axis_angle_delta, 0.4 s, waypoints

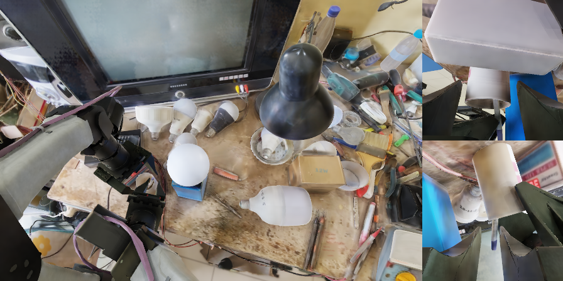R 255 186 87, 63 25 -74, -4 96 29, 22. L 268 223 57, -9 -17 -98, 93 -37 -2, 67. Camera 145 10 628, 44 9 -89, 20 -98 0

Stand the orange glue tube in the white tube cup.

right position: -3.6 -5.2 0.5; rotation: 0.49 0.81 0.32 28.2; gripper: 2.2
left position: 0.4 3.1 5.7; rotation: 0.59 -0.70 -0.41 8.5; gripper: 6.8
